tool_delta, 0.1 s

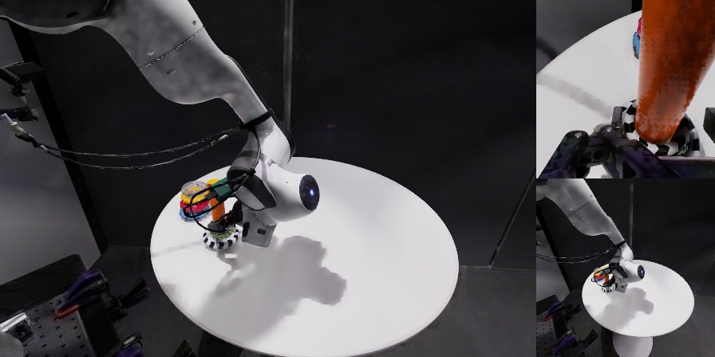R -137 473 623, -63 57 52, 64 0 77, 75. Camera 541, -1 48 88, 100 1 0

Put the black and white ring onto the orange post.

R505499461500500500499
